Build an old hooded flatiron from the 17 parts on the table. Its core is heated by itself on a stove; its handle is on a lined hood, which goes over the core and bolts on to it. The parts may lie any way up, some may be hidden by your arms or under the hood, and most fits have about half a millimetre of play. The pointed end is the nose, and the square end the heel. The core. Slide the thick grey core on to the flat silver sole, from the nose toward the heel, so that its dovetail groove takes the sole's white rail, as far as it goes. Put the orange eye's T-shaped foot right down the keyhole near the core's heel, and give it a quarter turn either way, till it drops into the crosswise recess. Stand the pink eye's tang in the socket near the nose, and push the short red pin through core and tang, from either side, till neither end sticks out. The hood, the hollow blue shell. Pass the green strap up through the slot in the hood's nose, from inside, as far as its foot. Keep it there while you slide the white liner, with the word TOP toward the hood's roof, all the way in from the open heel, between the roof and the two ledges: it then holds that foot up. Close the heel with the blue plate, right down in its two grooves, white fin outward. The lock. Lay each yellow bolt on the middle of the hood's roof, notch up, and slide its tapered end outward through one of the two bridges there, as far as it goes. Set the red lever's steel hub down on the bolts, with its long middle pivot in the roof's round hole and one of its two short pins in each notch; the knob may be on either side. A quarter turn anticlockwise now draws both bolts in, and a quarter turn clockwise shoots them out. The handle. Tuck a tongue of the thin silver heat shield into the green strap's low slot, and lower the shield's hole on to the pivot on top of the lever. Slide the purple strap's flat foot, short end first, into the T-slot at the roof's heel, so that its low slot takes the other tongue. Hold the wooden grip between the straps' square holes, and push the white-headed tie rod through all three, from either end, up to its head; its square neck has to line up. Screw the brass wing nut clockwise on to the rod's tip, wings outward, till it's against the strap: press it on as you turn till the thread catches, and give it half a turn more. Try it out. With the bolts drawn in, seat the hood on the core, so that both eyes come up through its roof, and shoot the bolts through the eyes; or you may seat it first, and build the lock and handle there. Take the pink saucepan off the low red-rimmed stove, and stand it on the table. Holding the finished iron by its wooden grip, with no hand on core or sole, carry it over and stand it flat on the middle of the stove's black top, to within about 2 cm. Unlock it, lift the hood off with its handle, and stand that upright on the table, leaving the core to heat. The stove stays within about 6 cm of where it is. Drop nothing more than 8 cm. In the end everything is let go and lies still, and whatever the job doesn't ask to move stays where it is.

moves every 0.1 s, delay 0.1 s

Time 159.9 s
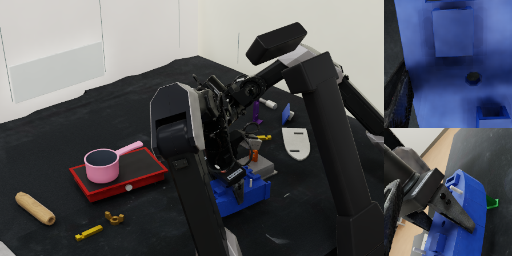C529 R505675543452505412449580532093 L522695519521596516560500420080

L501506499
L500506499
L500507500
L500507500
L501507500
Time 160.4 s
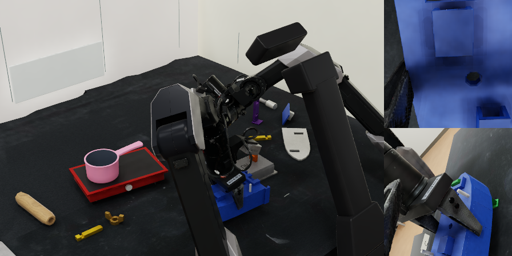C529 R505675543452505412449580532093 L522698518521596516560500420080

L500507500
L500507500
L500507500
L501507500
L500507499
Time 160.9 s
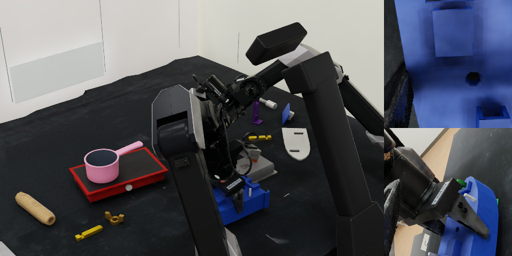C529 R505675543452505412449580532093 L522702518521596516560500420080

L500507499
L500507500
L500506500
L500507500
L500508500
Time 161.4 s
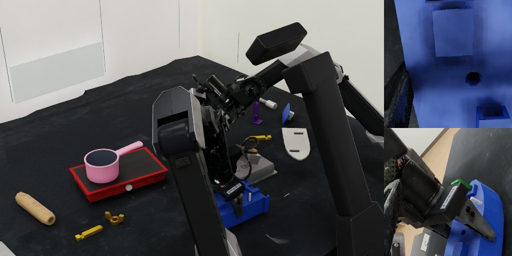C529 R505675543452505412449580532093 L522704518521596516560500420080

L501505499
L501505499
L500505500
L500504500
hold
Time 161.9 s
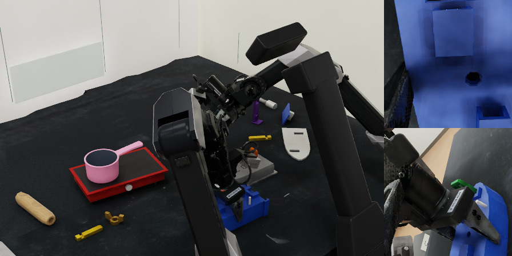C529 R505675543452505412449580532093 L522707518521596516560500420080

hold
hold
L500500500500500500514
L500500500500500500512
L500500499500500500508
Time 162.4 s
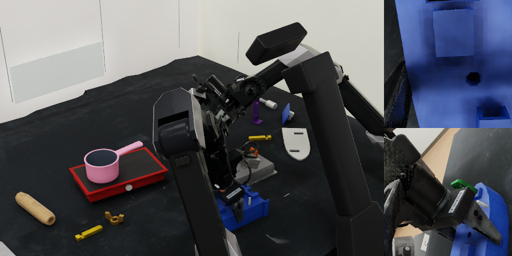C529 R505675543452505412449580532093 L522707519521596516560500420091

hold
hold
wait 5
R505502505504502502500 L499492499
R510503510509504504500 L497484498
R516503516513506504500 L495475499
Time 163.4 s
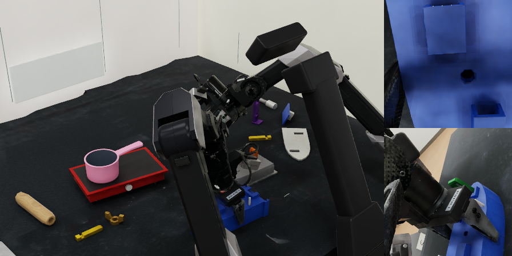C529 R507677545450509414448576538093 L522706517521597513559498420091

R519500519515507506500 L494469499
R521499520517506506500 L495478500
R522500520518505506500 L497489502
R522500520518504505500 L499496502
R523501520517503505500 L500498501
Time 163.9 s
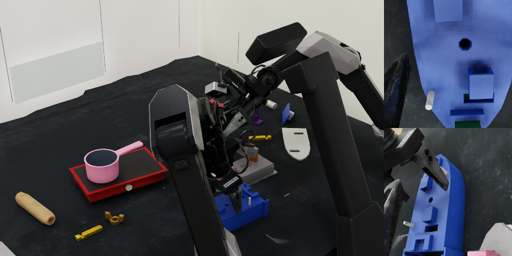C529 R516680554441529424446555563093 L520698516522596515560499420091

R522500520518502504500 L500498502
R522501520518502503500
R522500520518500504500
R522502520519500503500
R521503520519499502500
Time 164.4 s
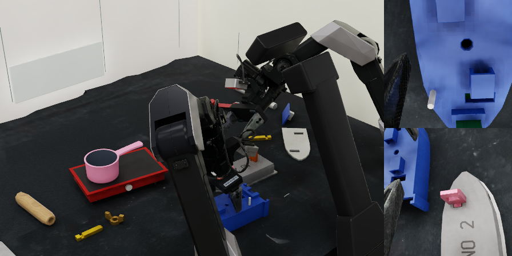C529 R525682562439546436444531576093 L520698517521596516560500420091

R522502519518498501500
R522502520518497500500
R522502520518496500500
R521502520518496500500
R520502520518495499500
